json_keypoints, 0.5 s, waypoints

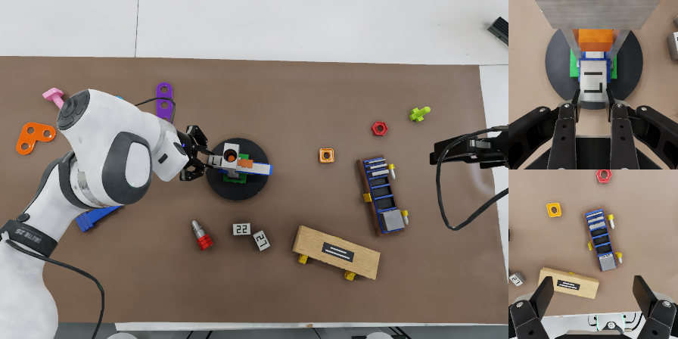R 544 -358 333, 0 1 -100, -8 -100 -1, 88. L 589 116 104, -4 -43 -90, -99 10 0, 32. Camera 459 9 765, 16 -2 -99, 0 -100 2
{"right": {"points": [544.2, -358.6, 452.5, 548.3, -304.1, 332.9, 539.4, -411.3, 332.2]}, "left": {"points": [593.7, 168.4, 212.3, 562.7, 119.0, 104.2, 614.7, 113.7, 104.4]}}

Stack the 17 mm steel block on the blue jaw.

{"right": {"points": [544.2, -358.5, 452.6, 548.3, -304.0, 333.0, 539.4, -411.2, 332.2]}, "left": {"points": [593.3, 167.9, 212.4, 578.3, 116.9, 104.3, 598.2, 114.9, 104.4]}}
